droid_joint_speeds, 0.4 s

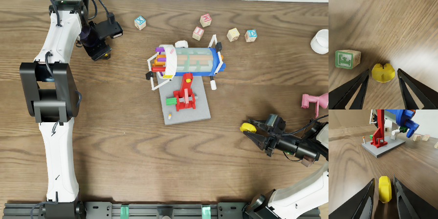R joints -41 115 42 -40 -68 -116, 257 -265 35, 48 80 -36, 86 -52 0, 39. L joints 0 146 128 -64 15 58, 525 212 30, 13 -25 -96, -86 -52 1, 60. Camera 40 33 856, 32 -3 -95, 0 -100 4

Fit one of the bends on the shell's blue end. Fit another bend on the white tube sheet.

[0.00, 0.00, 0.00, 0.00, 0.00, 0.00, 0.67, 0.00, 0.00, 0.01, -0.01, 0.00, 0.00, 0.45]
